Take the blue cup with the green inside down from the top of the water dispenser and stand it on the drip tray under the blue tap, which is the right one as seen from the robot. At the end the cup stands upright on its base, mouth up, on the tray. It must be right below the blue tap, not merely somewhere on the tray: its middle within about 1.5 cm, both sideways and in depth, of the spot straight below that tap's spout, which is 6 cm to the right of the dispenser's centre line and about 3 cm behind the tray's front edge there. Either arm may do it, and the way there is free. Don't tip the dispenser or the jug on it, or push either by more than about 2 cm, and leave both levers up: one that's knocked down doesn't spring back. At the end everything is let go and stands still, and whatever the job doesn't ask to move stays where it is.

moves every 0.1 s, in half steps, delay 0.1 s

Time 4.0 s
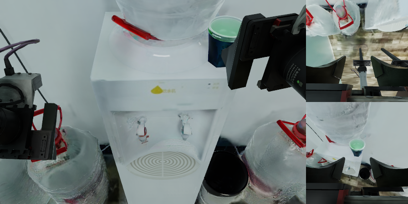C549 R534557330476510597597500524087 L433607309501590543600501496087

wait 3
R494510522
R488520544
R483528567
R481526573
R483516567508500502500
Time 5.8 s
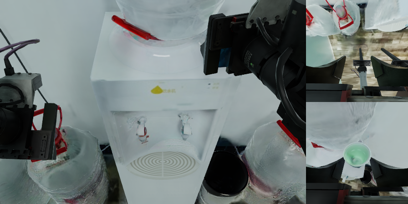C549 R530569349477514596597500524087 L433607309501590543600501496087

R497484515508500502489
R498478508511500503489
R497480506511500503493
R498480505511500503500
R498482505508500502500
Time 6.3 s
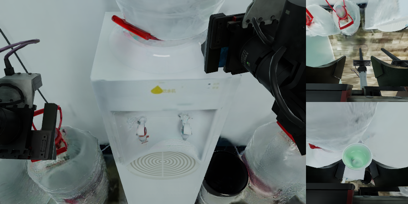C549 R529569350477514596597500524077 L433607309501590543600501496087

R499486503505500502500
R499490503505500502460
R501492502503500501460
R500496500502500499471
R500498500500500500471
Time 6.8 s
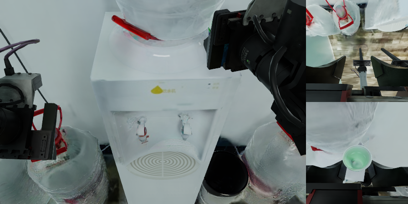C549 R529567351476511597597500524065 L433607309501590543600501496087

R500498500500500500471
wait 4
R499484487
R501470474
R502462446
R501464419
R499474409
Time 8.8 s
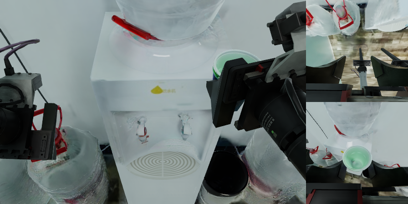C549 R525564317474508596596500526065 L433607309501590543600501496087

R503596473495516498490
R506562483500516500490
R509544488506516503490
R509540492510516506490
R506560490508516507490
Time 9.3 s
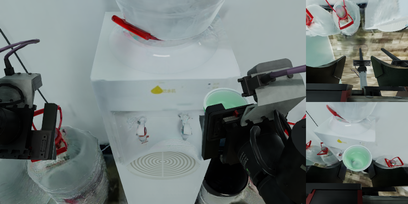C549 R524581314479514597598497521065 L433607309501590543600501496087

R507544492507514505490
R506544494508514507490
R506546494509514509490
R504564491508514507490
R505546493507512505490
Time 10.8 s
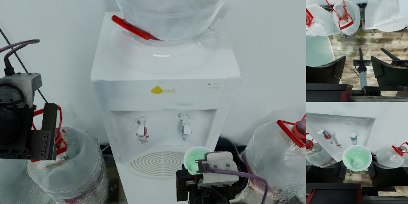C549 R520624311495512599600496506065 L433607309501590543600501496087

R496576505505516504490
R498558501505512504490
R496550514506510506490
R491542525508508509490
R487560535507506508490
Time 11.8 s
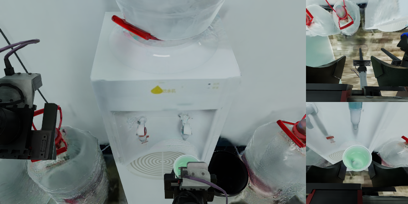C549 R517651320504513599600496496065 L433607309501590543600501496087

R481504547508494507490
R486490545509496509490
R490490540507496505490
R493496532505496502490
R493500525
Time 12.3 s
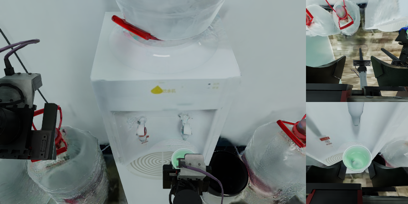C549 R516655328504511599600499496065 L433607309501590543600501496087

R496502521
R496500521
R497500523
R496500521
R497500515
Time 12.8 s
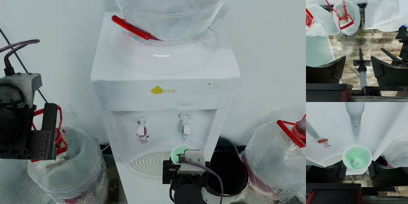C549 R515657332503510599600501497065 L433607309501590543600501496087

R496498509
R497498506
R497498506
R498498505
R498498505
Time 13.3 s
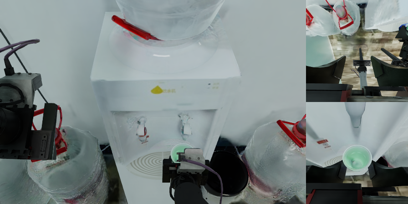C549 R515657333503510599600501497065 L433607309501590543600501496087

R497500504
R499500503
hold
hold
hold
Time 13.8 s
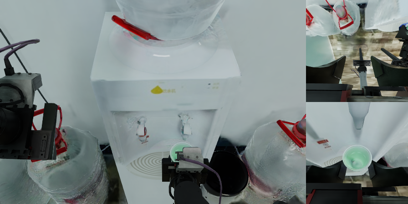C549 R515656333502510599600499498065 L433607309501590543600501496087

R499510507
R500518512
R500520512
R500518509
R498510508
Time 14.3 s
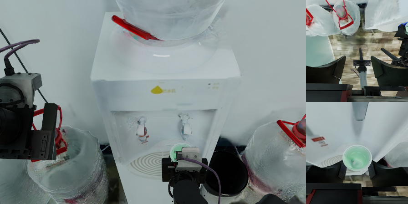C549 R515660335502511599600498498065 L433607309501590543600501496087

R498510508
R497506506
R497508504
R499508503
R500506500
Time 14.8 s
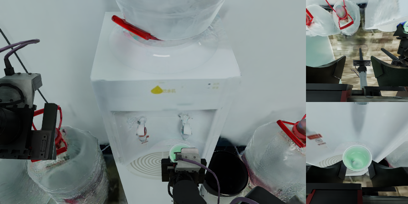C549 R515663336502511599600498498065 L433607309501590543600501496087

hold
hold
hold
hold
hold
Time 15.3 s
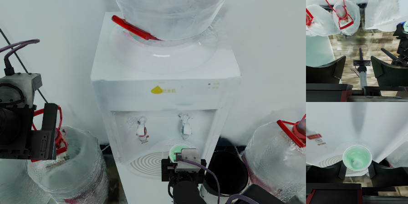C549 R515663336502510599600499498065 L433607309501590543600501496087

R502504499
R502504499
R502504499
hold
hold
R502502499500500500523
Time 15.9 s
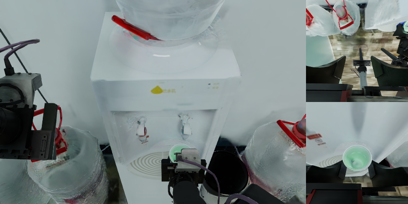C549 R515663336502510600600499498065 L433607309501590543600501496087

R502502499500500500523
R501502497499500498520
R501504497
R501506497
R501506497
R501504497
R502504483
R503502469
R509494442
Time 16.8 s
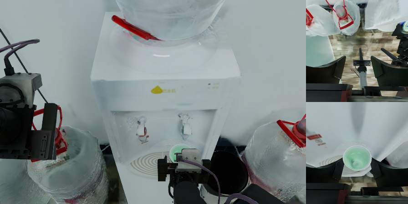C549 R515664336502510599600499498086 L433607309501590543600501496087

R504476425
R502462439506502506500
R506450446507506508500
R510458448506508506500
R511464446502508503500
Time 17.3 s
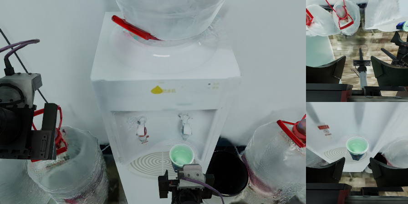C549 R515661324499510599600497502086 L433607309501590543600501496087

R511474450499508503500
R514488467497508502500
R514484460496508500500
R513478449495508498500
R511480455496506500500
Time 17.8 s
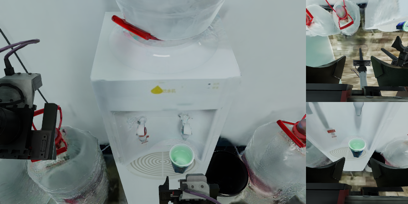C549 R515655316499508600600499501086 L433607309501590543600501496087

R515494473497508499500
R520516487493510495500
R517520490493508495500
R511516491494506497500
R509512492496504497500
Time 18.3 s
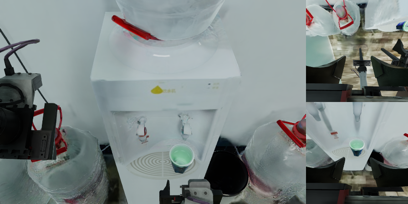C549 R515652313500508600600499500086 L433607309501590543600501496087

R507508492
R504504495
hold
hold
hold
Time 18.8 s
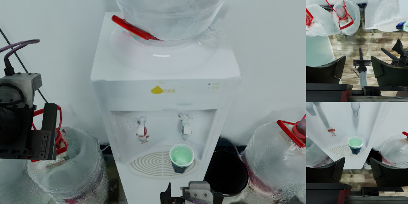C549 R516653311502510600600498498086 L433607309501590543600501496087

R498496501
R498496501
hold
hold
hold
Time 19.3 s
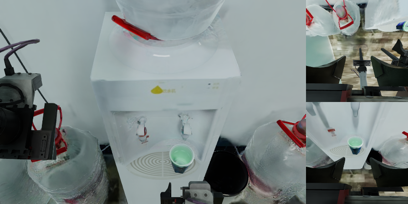C549 R516653311502510600600498498086 L433607309501590543600501496087

hold
hold
hold
hold
hold
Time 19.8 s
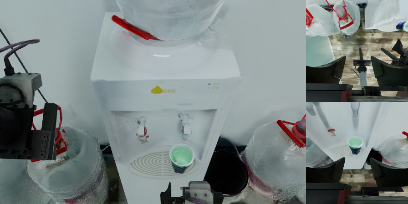C549 R516653311502510600600498498086 L433607309501590543600501496087

hold
hold
hold
hold
hold
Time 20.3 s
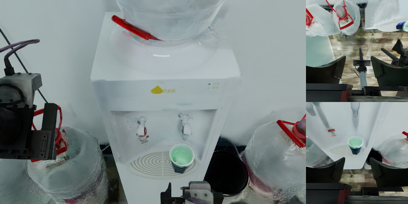C549 R516653311502510600600498498086 L433607309501590543600501496087

done
